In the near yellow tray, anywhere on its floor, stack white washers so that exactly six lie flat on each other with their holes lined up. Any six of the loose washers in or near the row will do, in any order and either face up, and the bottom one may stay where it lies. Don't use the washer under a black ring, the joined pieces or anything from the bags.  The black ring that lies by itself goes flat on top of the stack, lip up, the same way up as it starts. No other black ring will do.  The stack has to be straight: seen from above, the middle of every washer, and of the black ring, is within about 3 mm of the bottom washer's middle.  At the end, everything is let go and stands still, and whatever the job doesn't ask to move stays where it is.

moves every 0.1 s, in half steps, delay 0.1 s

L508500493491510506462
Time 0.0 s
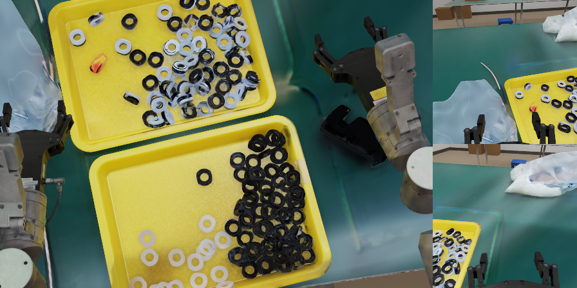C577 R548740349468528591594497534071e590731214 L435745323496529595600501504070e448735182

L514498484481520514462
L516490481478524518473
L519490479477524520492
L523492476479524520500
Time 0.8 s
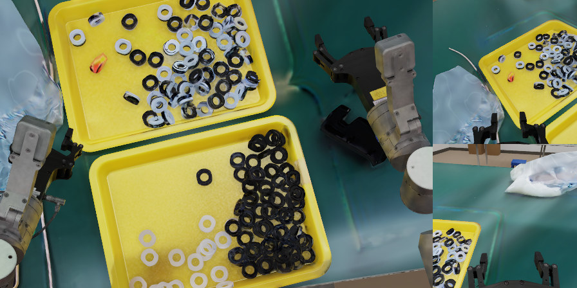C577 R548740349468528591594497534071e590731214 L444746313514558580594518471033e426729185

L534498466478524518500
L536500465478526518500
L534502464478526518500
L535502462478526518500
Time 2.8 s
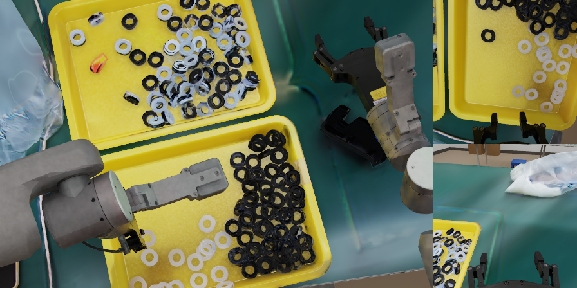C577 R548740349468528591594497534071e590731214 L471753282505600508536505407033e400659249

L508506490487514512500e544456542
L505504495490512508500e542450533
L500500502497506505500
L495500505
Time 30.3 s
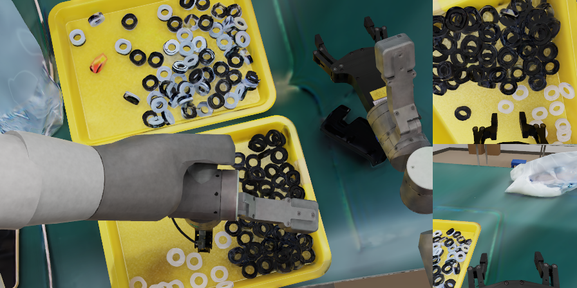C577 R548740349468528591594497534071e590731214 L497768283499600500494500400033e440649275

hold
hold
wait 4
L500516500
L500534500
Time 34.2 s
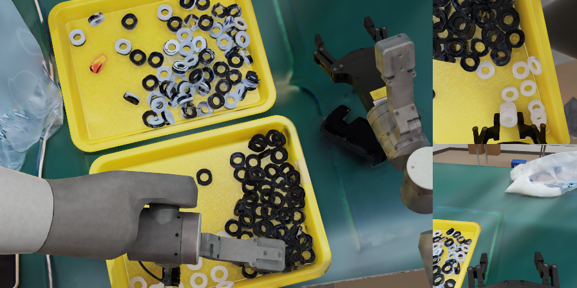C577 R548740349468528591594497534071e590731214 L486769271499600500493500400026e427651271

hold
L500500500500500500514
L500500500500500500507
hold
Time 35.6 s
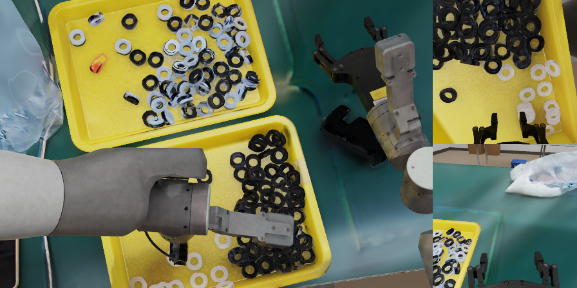C577 R548740349468528591594497534071e590731214 L489766280499600499493499400033e431648271

L520502561
L519504557
L516504550e512520511
L512504539e502524509
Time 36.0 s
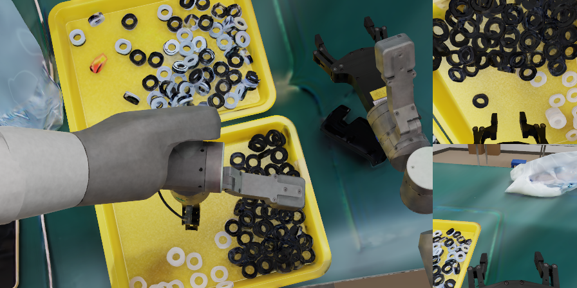C577 R548740349468528591594497534071e590731214 L493766292499600500493500400033e437648274

L510502519
L507502516
L507504516
L508504518
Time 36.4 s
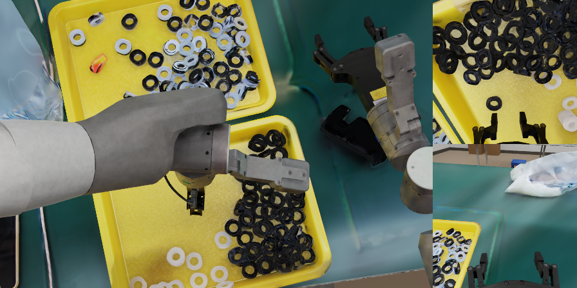C577 R548740349468528591594497534071e590731214 L495767297499600500493500400033e438651275

L505504515e499518504
L505504513e495520503
L506504511
L505502513
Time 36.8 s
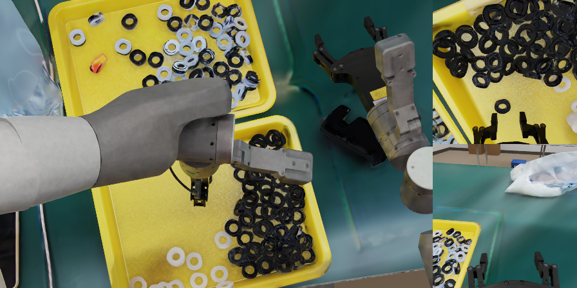C577 R548740349468528591594497534071e590731214 L496768300499600500493500400033e439653276

L506502511
L503502505
hold
hold
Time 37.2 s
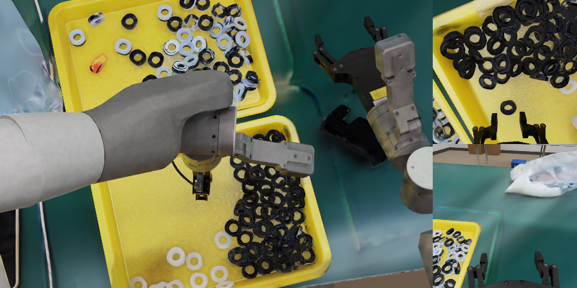C577 R548740349468528591594497534071e590731214 L496768302499600500493500400033e440654276

hold
L500518498
L500534498
L500536498
L500528500e493534503
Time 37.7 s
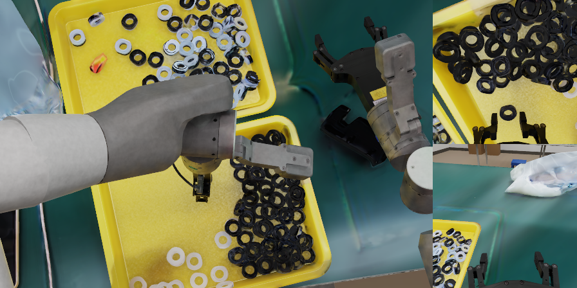C577 R548740349468528591594497534071e590731214 L496772302499600500493500400033e440657277

L500518500e487528501
L501510496
L500504500500498498485
L500502500500500500485
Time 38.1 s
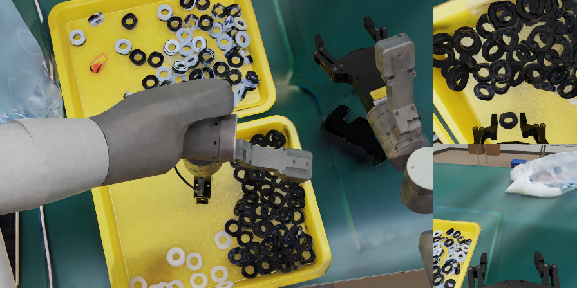C577 R548740349468528591594497534071e590731214 L497775302499600500493500400031e440661277

L498502500500500500490
L498502500500500500492
L498500500500500500492
L498500500500500500492
L498488500
L498476500
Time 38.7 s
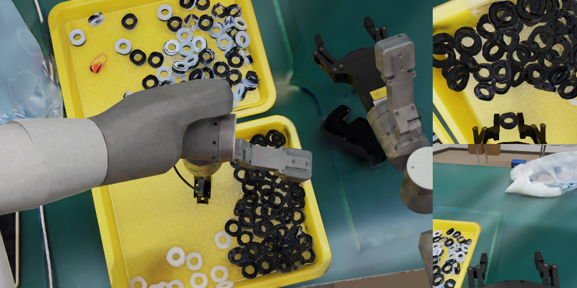C577 R548740349468528591594497534071e590731214 L497775302499600500493500400026e439661277

L492466478
L485462454
L480464439
L481464437
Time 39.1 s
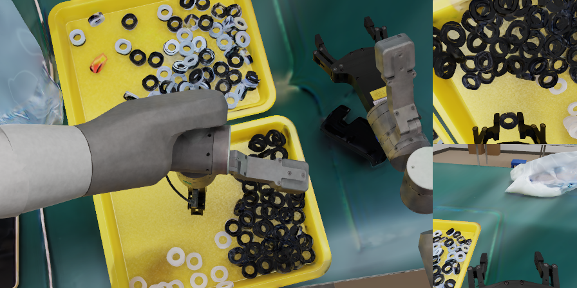C577 R548740349468528591594497534071e590731214 L494770295499600500493500400026e434657275

L480466439
L482470441
L483476447e479470483
L485482454e491464486
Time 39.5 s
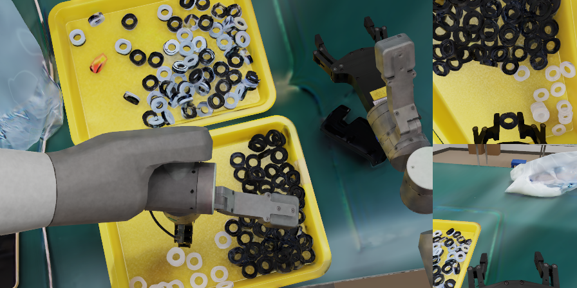C577 R548740349468528591594497534071e590731214 L490764283499600500493500400026e426655271

L484484468
L492490480
L494494482
L496494483e509470496
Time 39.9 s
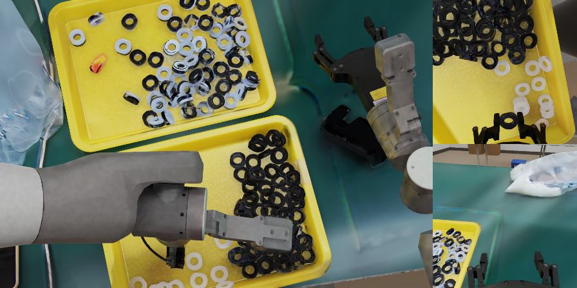C577 R548740349468528591594497534071e590731214 L488762276499600500493500400026e425651269

L494494482e515464497
L492494490
L494496489
L495496487
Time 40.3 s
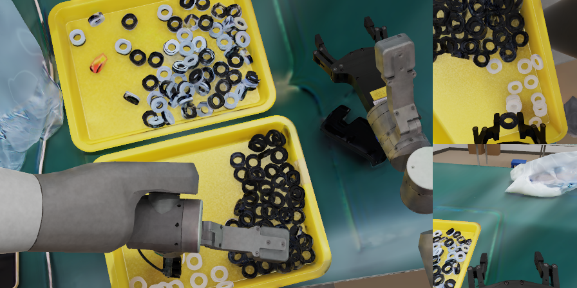C577 R548740349468528591594497534071e590731214 L487762273499600500493500400026e426647268

L495496487e507480495
L496496489e511476496
L497496497
hold
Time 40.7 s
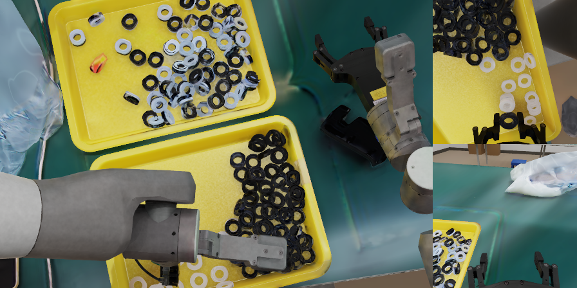C577 R548740349468528591594497534071e590731214 L486761270499600500493500400026e426645268

hold
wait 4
L502516502
L503532503
L500536500
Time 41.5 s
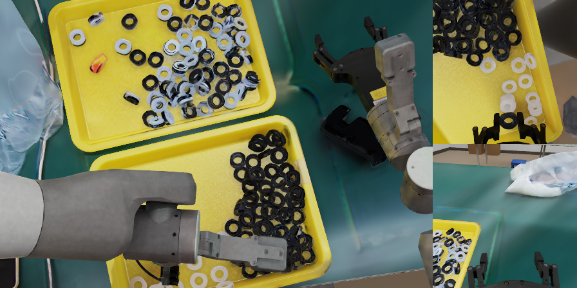C577 R548740349468528591594497534071e590731214 L486763271499600501493500400026e427645268

L498530498
L498518498
L500512500
L500506502
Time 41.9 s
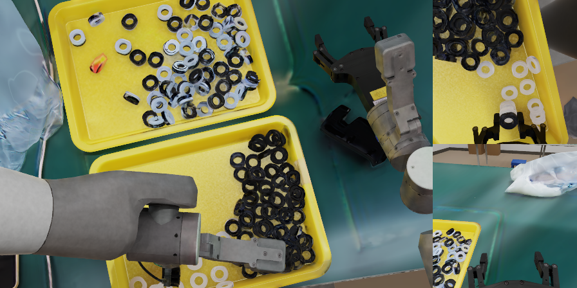C577 R548740349468528591594497534071e590731214 L486768270499600500493500400026e428649270

hold
L500502500500500500514
L500502500500500500506
hold
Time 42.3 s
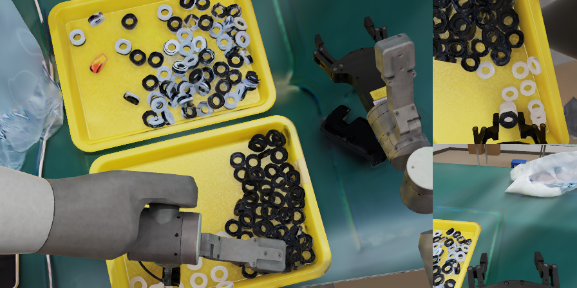C577 R548740349468528591594497534071e590731214 L486768270499600500493500400031e428649270

hold
hold
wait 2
L500486500
L500472500
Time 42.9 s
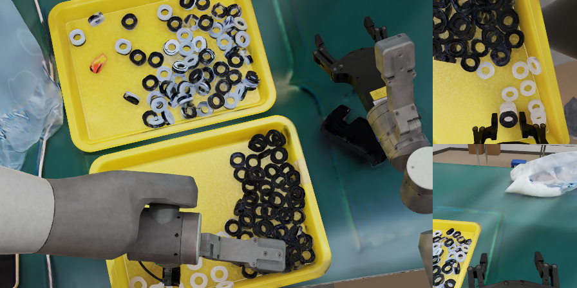C577 R548740349468528591594497534071e590731214 L486768270499600500493500400032e428649270

L500448502
L498432502
L499442504
L499458504
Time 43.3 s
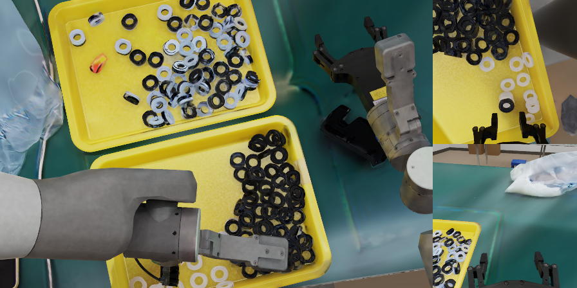C577 R548740349468528591594497534071e590731214 L486758270499600500493500400032e426642267

L500478500
L500492502e505484495
Le507488497
hold
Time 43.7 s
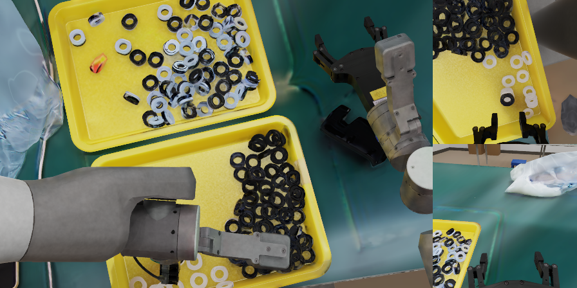C577 R548740349468528591594497534071e590731214 L486755271499600500493500400032e426639265

hold
hold
hold
hold
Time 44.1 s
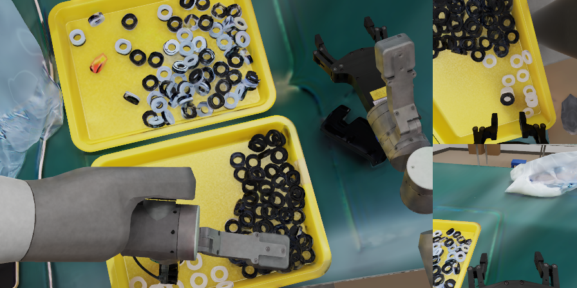C577 R548740349468528591594497534071e590731214 L486755271499600500493500400032e426638265

hold
hold
hold
hold
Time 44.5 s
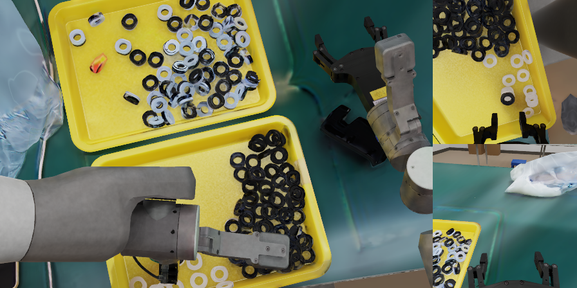C577 R548740349468528591594497534071e590731214 L486755271499600500493500400032e426638265

hold
hold
hold
hold
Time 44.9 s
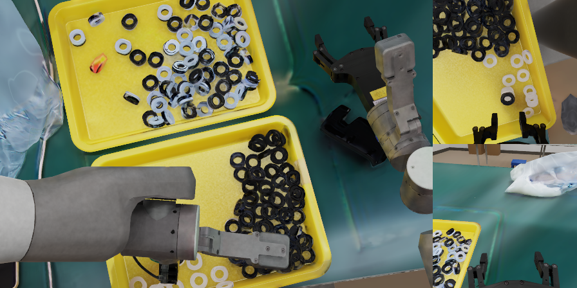C577 R548740349468528591594497534071e590731214 L486755271499600500493500400032e426638265

done
